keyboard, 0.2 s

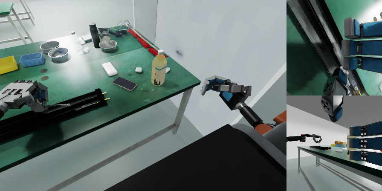R 340 474 508, -99 -7 -11, 13 -55 -82, 34, tips -99 -64 137, -98 -110 135, -72 -125 131, -47 -143 128. L -474 518 416, 3 100 1, -48 0 88, 0, tips -100 76 128, -80 84 110, -49 88 91, -25 104 83. Base. Head -26 47. Camera 616, 0 73 68, 100 0 0

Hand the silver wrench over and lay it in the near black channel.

R> z41 thumb 0 7 4 index -12 -17 7 middle -11 -17 8 ring -10 -17 7 L> d1 f4 w1 thumb -1 0 0
